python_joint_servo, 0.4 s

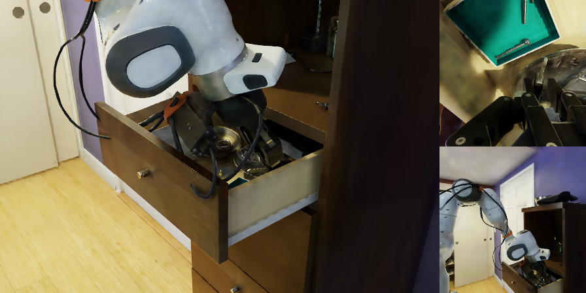R joints -15 12 1 -142 9 181 -8, 573 -149 138, 45 -10 -89, 22 98 0, 21. Camera 124 -642 513, 51 73 -46, 82 -57 0
arm.servo_j([-0.259, 0.205, 0.026, -2.472, 0.150, 3.155, -0.140])
arm.gripper.move(0.021)

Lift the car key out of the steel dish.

arm.servo_j([-0.297, 0.205, 0.065, -2.472, 0.173, 3.159, -0.165])
arm.gripper.move(0.000)
